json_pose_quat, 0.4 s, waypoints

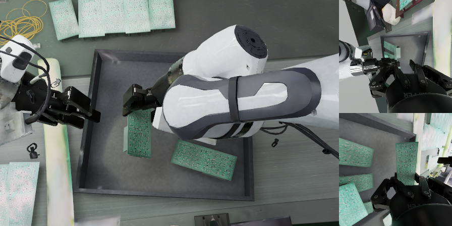R 564 50 97, 8 58 -81, 9 81 59, 59. L 530 150 171, -12 -66 -74, 13 73 -67, 48. Camera 148 37 959, 43 -6 -90, -13 -99 0
{"right": {"position": [0.564, 0.050, 0.097], "rotation": [0.026, 0.055, 0.950, 0.307], "gripper": 0.059}, "left": {"position": [0.530, 0.150, 0.171], "rotation": [0.031, -0.083, -0.930, 0.357], "gripper": 0.048}}

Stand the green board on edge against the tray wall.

{"right": {"position": [0.571, 0.059, 0.111], "rotation": [0.036, 0.083, 0.909, 0.407], "gripper": 0.020}, "left": {"position": [0.526, 0.111, 0.151], "rotation": [0.031, -0.083, -0.930, 0.356]}}
